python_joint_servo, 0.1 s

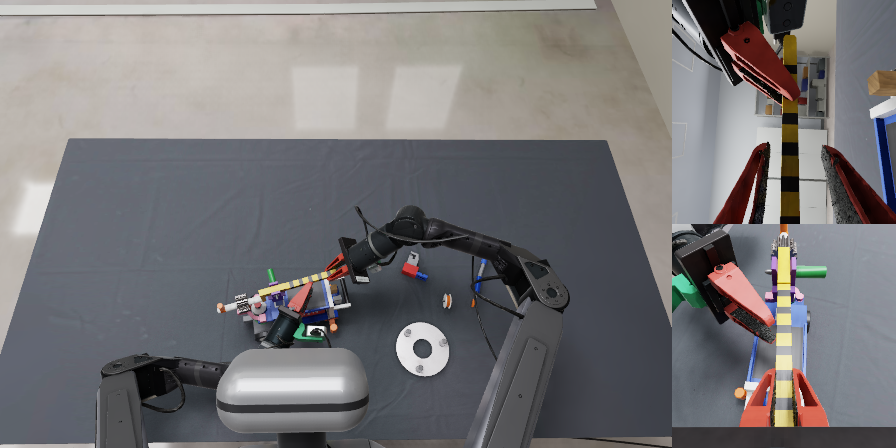R joints 37 145 -78 26 -55 133, 427 -43 231, -18 68 -71, 97 26 1, 14. L joints 7 153 -43 134 73 13, 395 8 221, 87 -49 1, -1 -2 -100, 34. Camera 65 -30 1208, 45 -3 -89, -3 -100 2
right.servo_j([0.640, 2.537, -1.358, 0.452, -0.957, 2.323])
right.gripper.move(0.014)
left.servo_j([0.116, 2.675, -0.759, 2.337, 1.279, 0.225])
left.gripper.move(0.034)

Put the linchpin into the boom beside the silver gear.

right.servo_j([0.634, 2.532, -1.356, 0.448, -0.951, 2.325])
right.gripper.move(0.000)
left.servo_j([0.099, 2.680, -0.774, 2.328, 1.262, 0.207])
left.gripper.move(0.036)
